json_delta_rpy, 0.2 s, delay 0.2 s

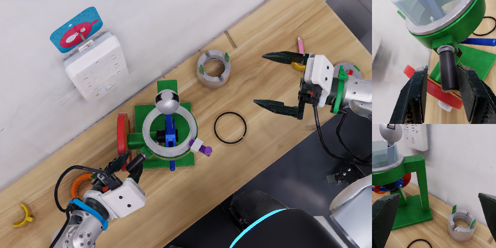R 250 -207 222, 75 65 -12, 65 -76 -4, 79. L 275 69 184, 32 -85 -43, -86 -7 -50, 28. Camera 127 59 1050, 17 -12 -98, -60 -80 0

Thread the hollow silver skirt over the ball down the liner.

{"right": {"position": {"x": 13.3, "y": 1.7, "z": -16.2}, "rotation": {"roll": -1.2, "pitch": 2.6, "yaw": -7.0}, "grip": 0.99}, "left": {"position": {"x": -7.1, "y": 17.3, "z": 10.0}, "rotation": {"roll": -4.5, "pitch": 2.5, "yaw": 3.1}, "grip": 0.87}}
